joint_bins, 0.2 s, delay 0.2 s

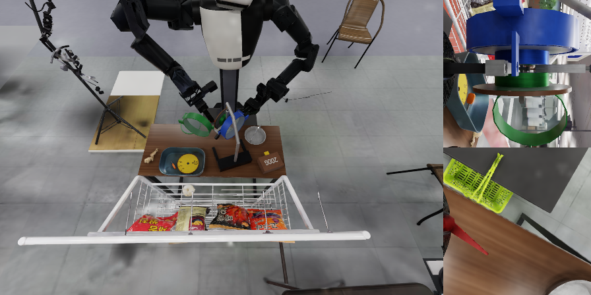R joints 56 -142 -23 -128 -41 14 10, 330 -117 103, 7 39 -92, 88 42 24, 18. L joints -1 48 -49 -111 30 -17 2, 391 22 169, 68 -73 -5, -73 -68 0, 11. Camera 955 -73 953, -46 1 -89, 3 100 0

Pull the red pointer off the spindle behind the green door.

137 98 122 143 128 139 143 0 128 128 128 128 128 128 128 0
